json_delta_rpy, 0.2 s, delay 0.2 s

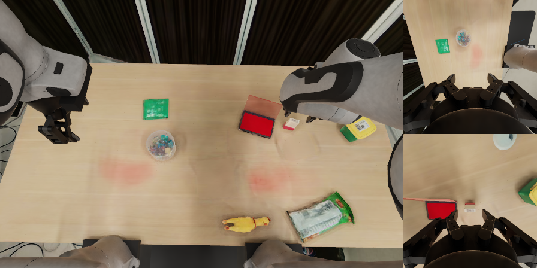R 465 -351 96, 1 0 -100, -28 -96 -1, 65. L 330 261 320, -2 1 -100, -100 0 2, 85. Camera 116 -22 793, 37 0 -93, 2 -100 1

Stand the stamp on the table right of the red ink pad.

{"right": {"position": {"x": -0.7, "y": -0.4, "z": -3.2}}}
